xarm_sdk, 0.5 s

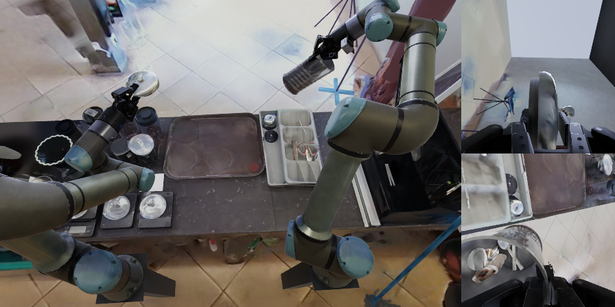R 759 -385 318, 10 61 -79, 16 77 62, 5. L 556 290 376, 90 -43 0, 0 0 100, 37. Camera -103 1 1059, 50 -3 -87, -5 -100 0
right.set_servo_cartesian([759.0, -385.3, 318.3, 141.9, -1.0, 169.0])
right.set_gripper_position(47)
left.set_servo_cartesian([556.3, 290.3, 376.1, 90.2, 0.1, 64.3])
left.set_gripper_position(362)

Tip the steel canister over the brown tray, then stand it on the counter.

right.set_servo_cartesian([711.7, -206.7, 299.5, 139.6, -1.3, 186.8])
right.set_gripper_position(1)
left.set_servo_cartesian([556.5, 290.5, 376.2, 90.2, 0.1, 64.3])
left.set_gripper_position(4)
